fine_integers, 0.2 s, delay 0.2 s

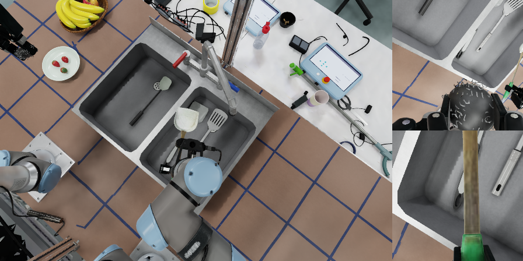R 432 -186 288, -17 22 -96, 48 -83 -28, 22. L 437 264 552, 3 -53 -85, 63 -65 42, 40. Camera 492 -229 976, 13 12 -98, 64 -77 -1
43173,-18637,28824,-27793,-7449,1521,2200,43737,26445,55152,24514,8771,-2152,3974

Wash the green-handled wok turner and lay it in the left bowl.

48034,-7305,25774,-29516,-5410,1886,0,43726,26426,55155,24524,8779,-2139,0
